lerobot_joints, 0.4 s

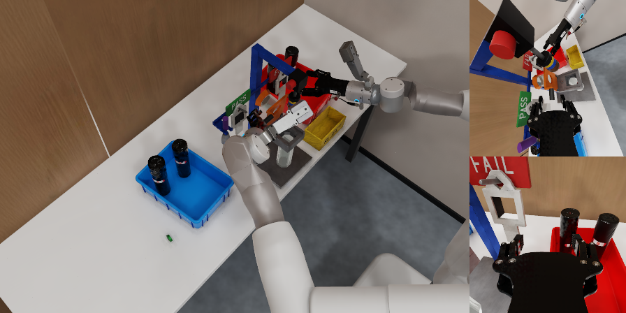R joints 34 42 -46 -88 58 10 -19, 637 -201 192, 93 21 -30, 21 -98 -3, 69. L joints -66 33 62 -72 -12 4 -48, 597 32 252, 39 -72 -58, -82 1 -57, 48. Camera 168 610 1183, 37 -40 -84, -73 -68 0
{"right_j1.pos": 34.1, "right_j2.pos": 41.7, "right_j3.pos": -46.0, "right_j4.pos": -88.0, "right_j5.pos": 58.4, "right_j6.pos": 9.9, "right_j7.pos": -18.8, "right_grip.pos": 96, "left_j1.pos": -65.9, "left_j2.pos": 33.3, "left_j3.pos": 62.0, "left_j4.pos": -71.6, "left_j5.pos": -12.4, "left_j6.pos": 3.6, "left_j7.pos": -47.9, "left_grip.pos": 66}

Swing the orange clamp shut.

{"right_j1.pos": 38.8, "right_j2.pos": 33.8, "right_j3.pos": -47.4, "right_j4.pos": -76.5, "right_j5.pos": 57.3, "right_j6.pos": 12.2, "right_j7.pos": -22.1, "right_grip.pos": 97, "left_j1.pos": -66.2, "left_j2.pos": 31.0, "left_j3.pos": 62.7, "left_j4.pos": -69.5, "left_j5.pos": -11.6, "left_j6.pos": 3.1, "left_j7.pos": -47.2, "left_grip.pos": 66}
